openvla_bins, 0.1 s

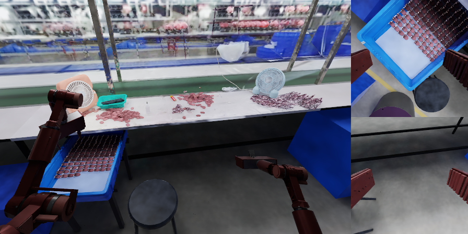R 388 229 928, -1 7 100, 100 0 1, 92. L -525 122 829, -24 67 70, 63 -44 64, 92. Base. Camera 680, 0 -83 -56

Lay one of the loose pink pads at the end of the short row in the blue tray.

128 128 128 128 128 128 255 128 128 128 128 128 128 255 132 128 126
